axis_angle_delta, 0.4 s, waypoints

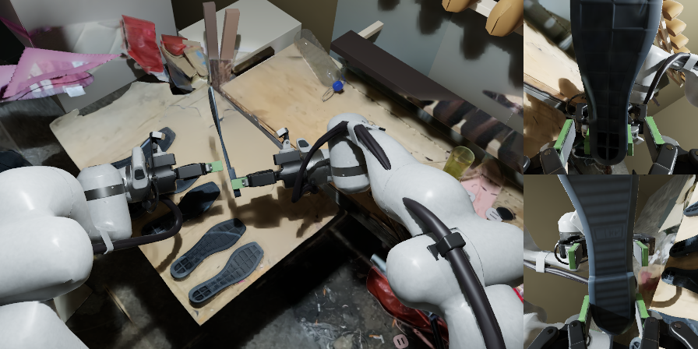R 523 161 219, -30 95 -4, 51 12 -85, 47. L 553 200 246, 33 -94 0, -47 -17 87, 74. Camera -4 43 1206, 49 5 -87, 10 -99 0

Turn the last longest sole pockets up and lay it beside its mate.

right rotation: -0.80 0.59 -0.12 0.2; gripper: 0.8
left position: 0.9 -1.9 0.0; rotation: 0.30 -0.66 0.69 0.9; gripper: 7.4
